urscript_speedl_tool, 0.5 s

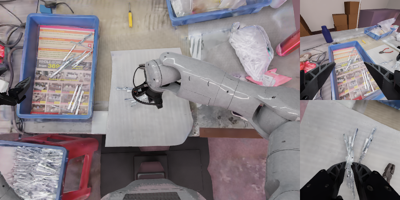R -1 817 191, -20 98 -6, -33 -1 94, 19. L -413 619 207, 28 57 77, 94 1 -35, 79. Camera 866, 0 98 21, 100 0 0

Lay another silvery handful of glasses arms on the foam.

speedl(in_tool([0.047, 0.016, 0.018, -0.05, -0.01, 0.30]), a=5) # right
rq_move(255) # right
speedl(in_tool([0.000, 0.000, 0.000, 0.00, 0.00, 0.00]), a=5) # left
rq_move(0) # left
